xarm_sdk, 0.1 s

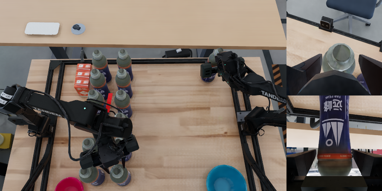R 281 -315 145, 83 17 -54, -20 98 0, 77. L -191 107 232, -62 -22 -75, -33 94 0, 48. Camera -293 4 1018, 42 1 -91, -1 -100 -1
right.set_servo_cartesian([280.6, -314.7, 145.0, 179.7, 57.6, -168.9])
right.set_gripper_position(818)
left.set_servo_cartesian([-190.9, 106.7, 232.2, -179.9, -41.2, -160.6])
left.set_gripper_position(507)

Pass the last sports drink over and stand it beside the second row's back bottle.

right.set_servo_cartesian([281.5, -314.6, 144.2, 180.0, 57.9, -168.5])
right.set_gripper_position(378)
left.set_servo_cartesian([-186.9, 108.5, 235.8, -180.5, -40.9, -160.3])
left.set_gripper_position(510)
